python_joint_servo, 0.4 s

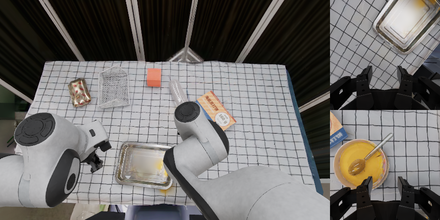R joints 0 -2 18 -149 -17 135 77, 376 -166 106, -12 -26 -96, -99 4 11, 46. L joints 4 -35 -10 -163 -7 127 10, 319 215 208, -3 0 -100, -83 -56 2, 46. Camera 246 -22 855, 37 0 -93, 3 -100 1
right.servo_j([-0.008, -0.029, 0.322, -2.604, -0.288, 2.361, 1.346])
right.gripper.move(0.046)
left.servo_j([0.062, -0.614, -0.179, -2.850, -0.129, 2.213, 0.182])
left.gripper.move(0.046)

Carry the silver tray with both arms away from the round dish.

right.servo_j([0.042, -0.085, 0.336, -2.708, -0.236, 2.494, 1.018])
left.servo_j([0.090, -0.517, -0.263, -2.900, -0.202, 2.371, -0.067])
